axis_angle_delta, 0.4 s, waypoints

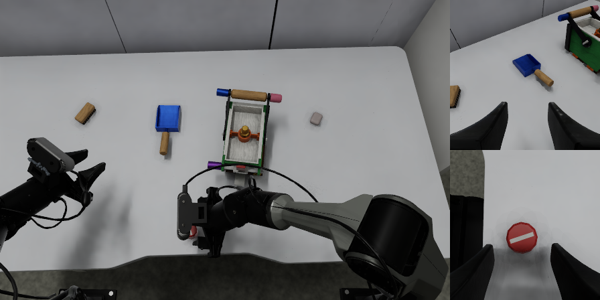R 173 66 38, -4 48 -87, 100 3 -2, 57. L 287 282 160, 68 -50 -53, -59 -81 0, 43. Camera 9 2 853, 40 0 -92, -1 -100 -1

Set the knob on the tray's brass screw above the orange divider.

right position: -0.1 1.8 -1.7; rotation: 0.51 -0.69 0.52 1.5; gripper: 5.7
left rotation: -0.18 0.88 -0.45 0.1; gripper: 4.3
